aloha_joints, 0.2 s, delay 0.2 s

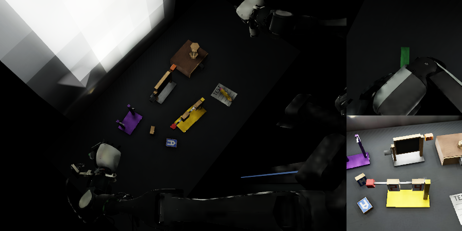R joints 3 -40 46 -61 -66 -13, 412 -369 191, 10 19 -98, 88 -47 0, 53, tips -47 -111 68, -47 -33 74, -30 -74 2, -42 -74 -12, -52 -71 -29. L joints 100 -70 131 23 -82 52, 527 433 72, 38 18 -91, 40 -92 -2, 11, tips 12 -87 75, 12 -49 76, 18 -73 14, 36 -72 6, 55 -70 -2. Camera 239 317 1011, 19 -21 -96, -76 -65 0
[1.746, -1.219, 2.290, 0.403, -1.428, 0.899, 0.11, 0.012, -0.087, 0.075, 0.012, -0.049, 0.076, 0.018, -0.073, 0.014, 0.036, -0.072, 0.006, 0.055, -0.070, -0.002, 0.044, -0.696, 0.799, -1.062, -1.155, -0.222, 0.56, -0.047, -0.111, 0.068, -0.047, -0.033, 0.074, -0.030, -0.074, 0.002, -0.042, -0.074, -0.012, -0.052, -0.071, -0.029]

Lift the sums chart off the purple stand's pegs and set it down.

[1.747, -1.289, 2.376, 0.393, -1.435, 0.882, 0.00, 0.012, -0.087, 0.075, 0.012, -0.049, 0.076, 0.018, -0.073, 0.014, 0.036, -0.072, 0.006, 0.055, -0.070, -0.002, 0.044, -0.696, 0.799, -1.062, -1.155, -0.222, 0.63, -0.047, -0.111, 0.068, -0.047, -0.034, 0.073, -0.030, -0.074, 0.002, -0.042, -0.074, -0.012, -0.052, -0.071, -0.029]
